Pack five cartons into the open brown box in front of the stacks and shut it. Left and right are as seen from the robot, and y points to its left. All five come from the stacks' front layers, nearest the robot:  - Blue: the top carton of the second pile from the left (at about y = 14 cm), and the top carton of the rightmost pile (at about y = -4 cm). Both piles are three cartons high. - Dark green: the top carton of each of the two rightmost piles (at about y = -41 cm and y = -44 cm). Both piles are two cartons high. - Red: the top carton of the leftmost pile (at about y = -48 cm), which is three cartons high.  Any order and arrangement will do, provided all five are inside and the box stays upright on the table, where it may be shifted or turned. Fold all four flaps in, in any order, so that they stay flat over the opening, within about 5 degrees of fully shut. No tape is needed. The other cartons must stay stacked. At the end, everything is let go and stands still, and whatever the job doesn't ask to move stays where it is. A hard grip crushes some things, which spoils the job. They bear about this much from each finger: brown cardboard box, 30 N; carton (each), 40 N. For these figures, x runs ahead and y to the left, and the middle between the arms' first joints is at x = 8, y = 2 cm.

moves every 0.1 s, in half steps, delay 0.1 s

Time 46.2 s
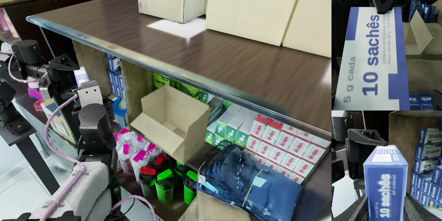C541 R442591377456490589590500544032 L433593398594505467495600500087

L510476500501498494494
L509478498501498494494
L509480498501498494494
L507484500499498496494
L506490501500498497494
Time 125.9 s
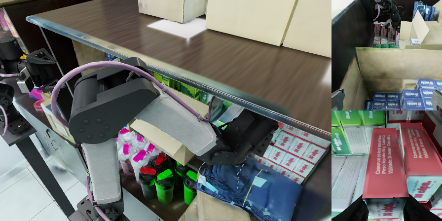C541 R567609358558536573578501437034 L414591404594500466499600500089

R449464443
R438478452500496503500
R428494452499494508500
R412494441499494508500
R430490455499496506500
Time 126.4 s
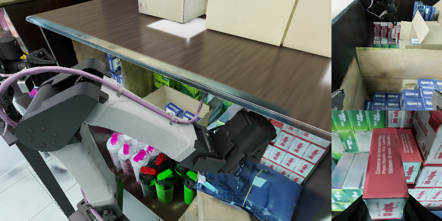C541 R558601348559534573578500437034 L414591404594500466499600500089

R425492461501494504500 L519496483504500505495
R417500460500492507500 L537492467504498509495
R402502451499492508500 L553486454507496515494
R422500464499494506500 L543484480507488510494
R416502476500488507500 L547484489507482510494
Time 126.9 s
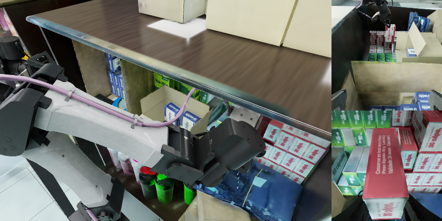C541 R547595339559534574579498438034 L418590396592506460494600500082

R407510478503486510500 L550486487508482511494
R394508470503486510500 L561484468508486514494
R413506481502488509500 L548484484507486510494
R404506503504482509500 L547480489506482505494
R399506516504478509500 L550480487506480505494
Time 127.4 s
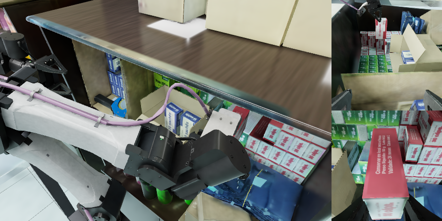C541 R535593333555535576582497443034 L427590389592516465484599504072

R386496519505476506500 L561466471506480505494
R411492515505482506500 L547468482504484502494
R412492527505478506500 L550470492501476502494
R410494541508476507500 L550470492501474502494
R398492550506472505500 L564458479500472500494
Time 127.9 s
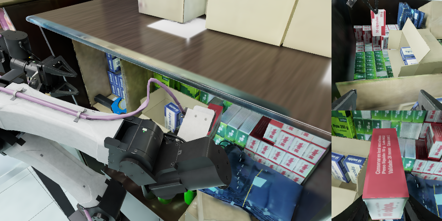C541 R521593336545537581588498453034 L436587384594522473479598506061

R416492541506478505500 L550464487499476498494
R415496540509478508500 L550466492497474500494
R413500541508476511500 L551468491498472501494
R401498548507472510500 L564460479498470501494
R418500535507478510500 L546468485497476500494
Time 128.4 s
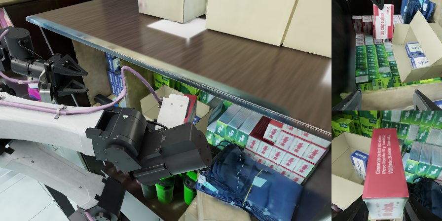C541 R508591344531537587595495468034 L447582378596523485477597505051

R419504529507476512500 L524482502499482498494
R415510530505472516500 L507494512500488500494
R416510531504472515500 L504494509500492500494
R407506530504466512500 L504494505499496498494
R408506525504464512500 L504490502499496498494
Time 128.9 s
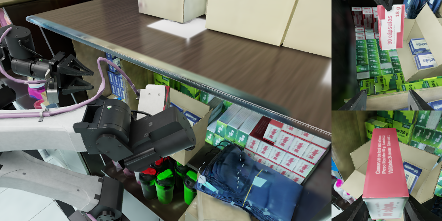C541 R495590352514537592599495487034 L451580377597524492477597504041

R427508516503472513500 L504490499499498498494
R428506512503472513500 L504490499499498498494
R433504511503472510500 L503494498499500498494
R431502512503470510500 L500502497500500500494
R448498504503478510500 L500502497500502500494
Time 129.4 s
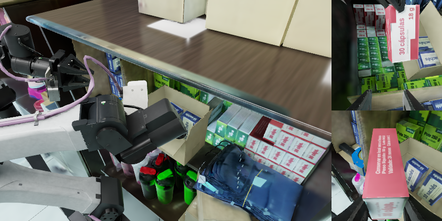C541 R483591356494538592600496509034 L451578378597523494477597503030

R457498503503484510500 L500502497500502500494
R458496502503486510500 L500500497500502500494
R455496504504484509500 L500500497500502500494
R458496502504486509500 L499500498500500500494
R463496501504488509500 L499500498500500500494
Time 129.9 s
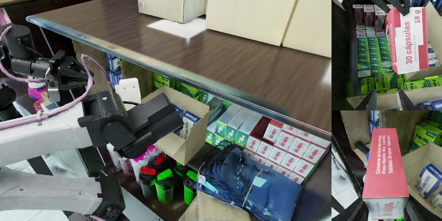C541 R477591358482539590598496522034 L451579377597523494477597503020

R464496499503490508500 L499500498500502500494
R464498499502490509500 L500500500500500500494
R470498497502492509500 L500500500500500500495
R479500496503496510500 L500500500500500500495
R484500495503500510500 L500500500500500500495
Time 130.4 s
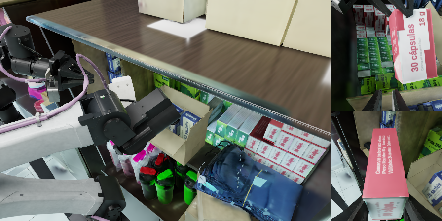C541 R473591359475538589595495529034 L451579377597523494477597503009

R485500494501500512500 L500500500500500500495
R485500494501500512500
R484500495501500512500
R485498494502500509500
R486500495500500507500
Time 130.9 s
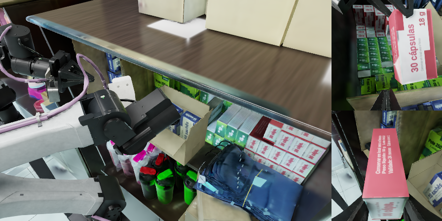C541 R472590359474538589595496530034 L451579377597523494477597503000

R492502496500502507500
R496504498
R499506498
R500506500
hold
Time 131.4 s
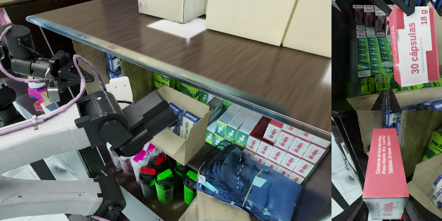C541 R470590358473536589595499530034 L451579377597523494477597503000

hold
hold
hold
hold
L530504503
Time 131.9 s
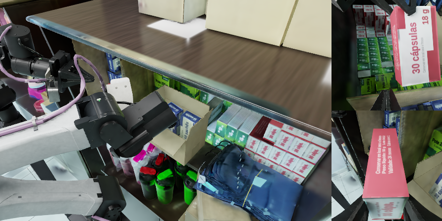C541 R470591358473536589596501529034 L451579377597523494477597503000

L560508502
L570508502
L576502507
L579494508498502494500
L572488505498504491500
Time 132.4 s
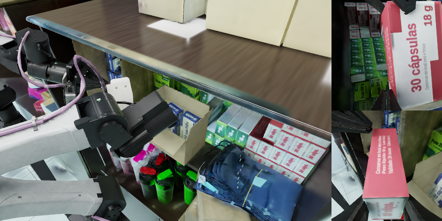C541 R470591358473536589596500529034 L462583377596526495474596503000

L545488503500504493500
L518488501501504494500
L506500501501504494500
L505516504501502494500
L503538508
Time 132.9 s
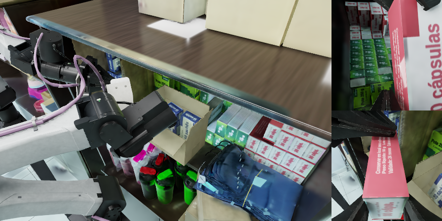C541 R470591358473536589596500529034 L469583378597524494476597502000

L502562509
L500572507
L502572506
R498492501 L500580500
R498490501 L501592494505502506500
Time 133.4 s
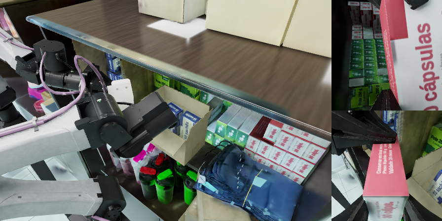C541 R471592358474539589596500528034 L470588378598519494481598500000

R497486502506496501500 L500600487506502511500
R492484503507494502500 L499610483507500515500
R491480504510494503500 L499618473509502521500
R488478504511494502500 L498624464510502523500
R488478504511494502500 L497628457509504526500
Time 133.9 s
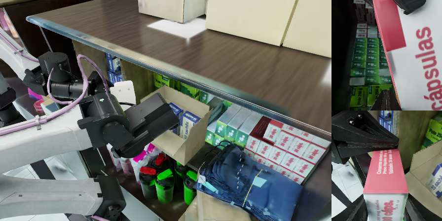C541 R472594358476541588597501526034 L473592376599511496489599497000

R490480503510494500500 L496624452509506526500
R492484503508496501500 L492596460510506523500
R497488502504498499500 L491566474506506518500
R500490503 L462544489507506515500
R501494502 L434538495507506515500
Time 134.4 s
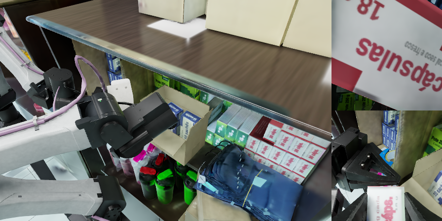C541 R471591358473537589596500529035 L473603372599516496484599499000

L434538495507506515500
R509508498 L430524493505506514500
R513518497490506497500 L436510496502504509500
R515522496489506496500 L433506501502504509500
R513524497489506496500 L451502505
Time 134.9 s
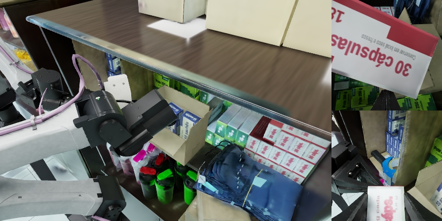C541 R469588359470532590595500532034 L462606371598521494479598502000

R512524496488506497500 L462498509
R512524496488506497500 L464500509
R509522496489506498500 L460504510
R508518497492504499500 L464500509
R503514498494502499500 L470500513
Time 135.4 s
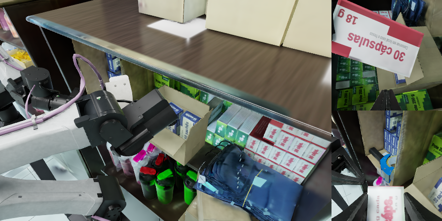C541 R470589359472535590595499530034 L456604371597522492478597502000

R500510497 L473500513
R499508498 L473504513
R497506500 L471502512
R497504500 L476504511
L481504512
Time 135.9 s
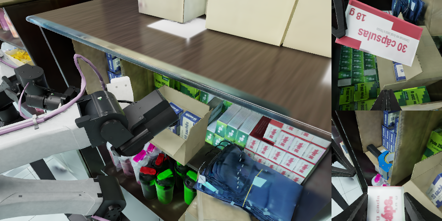C541 R471590359473537589596498529034 L452603371597522492478598502000

L486506511
L487508510
L487508510
L489506508
L492504509
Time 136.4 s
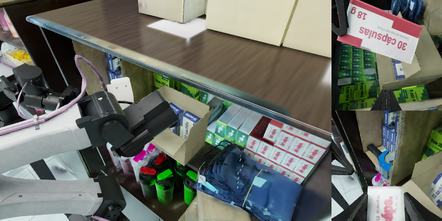C541 R471591358473537589596499529034 L451604372597523492477597502000

L496500505
hold
hold
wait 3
R501494502503508500500 L476492511500504500500
R502490503506516501500 L451484522500506500500
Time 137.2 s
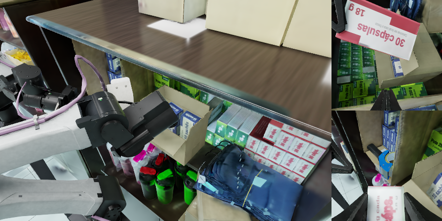C541 R471591358473537589596499529034 L450604373597523493477597502000

R505486504508522501500 L432476529500510500500
R509482506509526498500 L431470528500512497500
R519478508510536503500 L431480525503514500500
R527476512511546504500 L432492527505514506500
R531472511512548503500 L431496528506514508500
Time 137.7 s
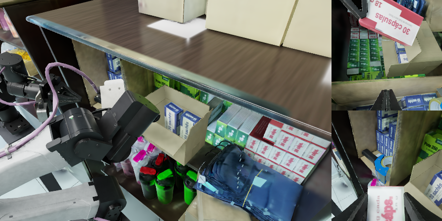C541 R468590358483532593598497519034 L436596379598519489481598500000

R540466512514550502500 L431496528507514510500
R550464512512550503500 L452510516508512511500
R551464511514550502500 L478524504510508513500
R553462510516552498500 L496536495510508513500
R554462509519552495500 L502536496510506513500
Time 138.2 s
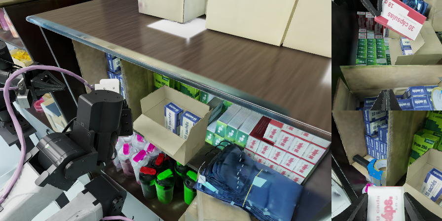C541 R468589360496530595600499504034 L425591384597517485483598500000

R556458508522556496500 L502522496508506507500
R565452506525560496500 L503510498505504504500
R566446505526562498500 L502506496
R574444504529564498500 L503504498
R574442504530566500500
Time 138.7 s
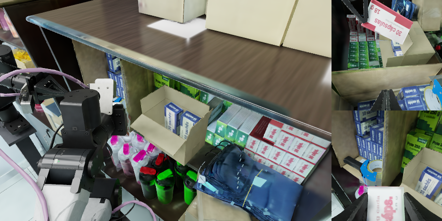C541 R467589361508528596600496493034 L426595383596523483477597504000

R566446505528562501500
R567448509530568500500
R571448511533574500500 L500496500
R573444520538576504500 L500496500
R574434521546576508500 L500496500
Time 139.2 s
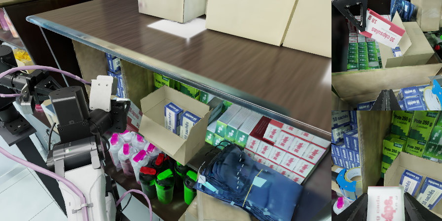C541 R472589365533523592594489469034 L426596383596524483477597505000

R568436523544564509500 L500496500
R561442521542552508500 L500496500
R557448519537538509500 L500496500
R549454521533528507500 L500496500
R541458521529518505500 L500496500
